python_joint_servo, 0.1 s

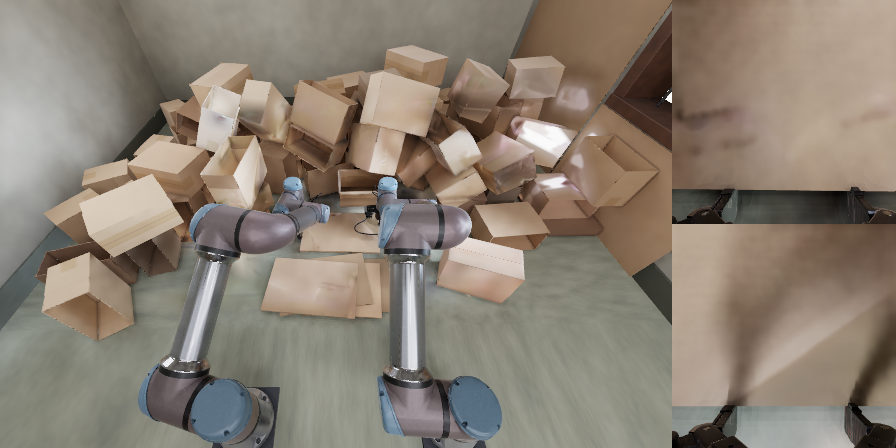R joints 86 -33 71 -128 -90 91, 767 -192 -3, -1 0 -100, 100 -6 -1, 87. L joints 75 -31 67 -126 -90 -102, 788 204 -5, 0 1 -100, -100 5 0, 88. Camera -100 6 1046, 66 2 -75, -1 -100 -3
right.servo_j([1.509, -0.575, 1.248, -2.237, -1.567, 1.580])
right.gripper.move(0.087)
left.servo_j([1.307, -0.536, 1.173, -2.205, -1.573, -1.772])
left.gripper.move(0.088)

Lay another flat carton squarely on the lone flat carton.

right.servo_j([1.499, -0.587, 1.251, -2.231, -1.560, 1.569])
left.servo_j([1.315, -0.545, 1.172, -2.198, -1.580, -1.759])
